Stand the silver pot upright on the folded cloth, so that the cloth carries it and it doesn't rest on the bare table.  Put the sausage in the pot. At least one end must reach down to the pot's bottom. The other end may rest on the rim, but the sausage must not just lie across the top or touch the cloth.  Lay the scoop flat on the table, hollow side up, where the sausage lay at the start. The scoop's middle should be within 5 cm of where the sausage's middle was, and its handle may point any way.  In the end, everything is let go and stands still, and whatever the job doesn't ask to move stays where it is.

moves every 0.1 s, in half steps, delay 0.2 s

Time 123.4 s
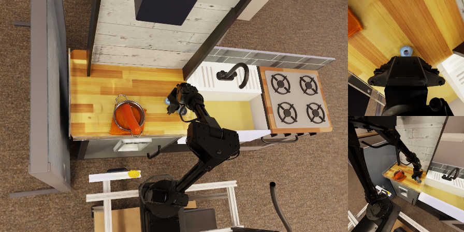C563 R577709333509599513447516417036

R500446500
R499422502500500500514
R499406504504500501514
R499416509506498502508
R496432509
R497464505
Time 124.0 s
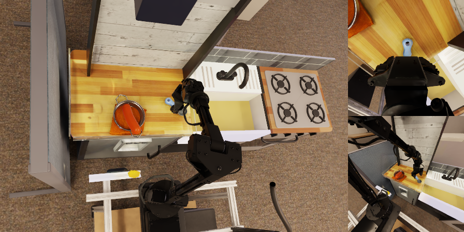C563 R578697330510599509447513416049

R497482505
R496492502
R496492502
R496492502
R495494504
R498494503
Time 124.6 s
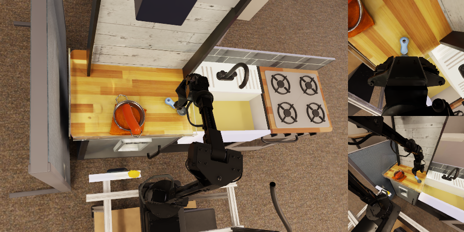C563 R578691331510599510447514416049

hold
hold
hold
hold
hold
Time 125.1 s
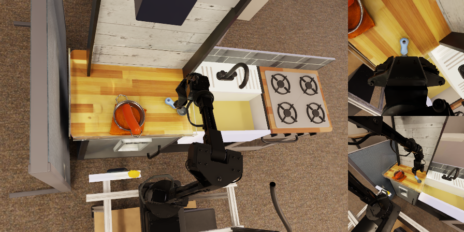C563 R577691331509599511447514417049

hold
hold
hold
hold
hold
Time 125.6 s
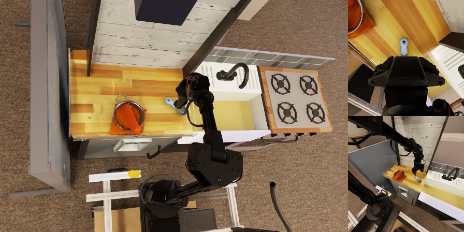C563 R577691331509599511447514417049

hold
hold
hold
hold
hold
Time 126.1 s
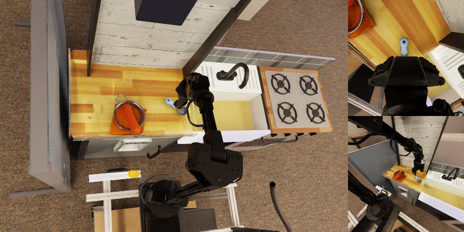C563 R577691331509599511447514417049

done
